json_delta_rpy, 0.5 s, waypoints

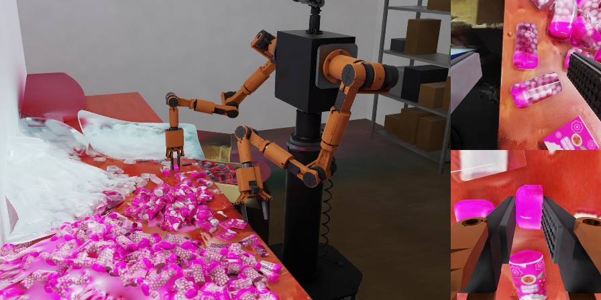R 433 -504 32, 0 -1 -100, -100 0 0, 20. L 331 247 97, 3 53 -85, 100 1 4, 72. Camera 948 1616 910, -32 -88 -34, -94 34 0

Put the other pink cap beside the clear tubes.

{"right": {"position": {"x": 0.2, "y": -0.1, "z": -12.5}, "rotation": {"roll": 0.0, "pitch": 0.1, "yaw": 0.4}, "grip": 0.47}, "left": {"position": {"x": -0.9, "y": 2.5, "z": -1.2}, "rotation": {"roll": 0.2, "pitch": 0.1, "yaw": 0.0}, "grip": 1.00}}
